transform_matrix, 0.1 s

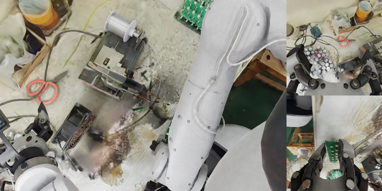R 185 48 31, 17 -11 -98, 93 35 12, 28. L 455 252 261, 81 -9 -59, -13 -99 -3, 121. Camera 221 100 1002, 11 -11 -99, -70 -71 0
right matrix: -0.331 0.929 0.167 0.185 0.930 0.351 -0.110 0.048 -0.161 0.119 -0.980 0.031; gripper: 0.028
left matrix: 0.578 -0.133 0.805 0.455 -0.098 -0.991 -0.093 0.252 0.810 -0.025 -0.586 0.261; gripper: 0.121

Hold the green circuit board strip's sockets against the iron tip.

right matrix: -0.313 0.933 0.176 0.183 0.936 0.335 -0.113 0.049 -0.164 0.129 -0.978 0.020; gripper: 0.000
